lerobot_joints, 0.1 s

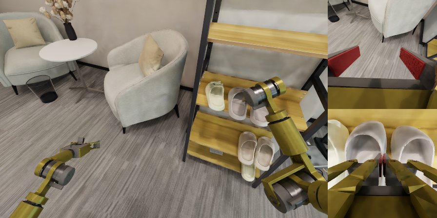R joints -59 91 -113 94 -18 -92 -141, 686 -459 740, 62 -26 -74, -37 -93 1, 2. L joints -80 -89 108 -108 18 52 -22, 566 409 539, 74 -1 -67, 0 -100 1, 83. Torso joints 38. Base. Camera 61 -1 1300, 71 -1 -70, -1 -100 0
{"right_j1.pos": -58.8, "right_j2.pos": 91.2, "right_j3.pos": -112.8, "right_j4.pos": 93.5, "right_j5.pos": -18.0, "right_j6.pos": -91.9, "right_j7.pos": -141.1, "right_grip.pos": 3, "left_j1.pos": -79.5, "left_j2.pos": -89.3, "left_j3.pos": 107.9, "left_j4.pos": -107.6, "left_j5.pos": 18.3, "left_j6.pos": 51.8, "left_j7.pos": -22.0, "left_grip.pos": 100, "t1.pos": 38.2, "forward.pos": 0.0, "left.pos": 0.0, "turn_left.pos": 0.0}

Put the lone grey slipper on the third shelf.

{"right_j1.pos": -58.8, "right_j2.pos": 90.7, "right_j3.pos": -112.4, "right_j4.pos": 92.9, "right_j5.pos": -17.1, "right_j6.pos": -90.3, "right_j7.pos": -141.6, "right_grip.pos": 0, "left_j1.pos": -79.5, "left_j2.pos": -89.3, "left_j3.pos": 107.9, "left_j4.pos": -107.6, "left_j5.pos": 18.3, "left_j6.pos": 51.8, "left_j7.pos": -22.0, "left_grip.pos": 100, "t1.pos": 38.2, "forward.pos": 0.0, "left.pos": 0.0, "turn_left.pos": 0.0}
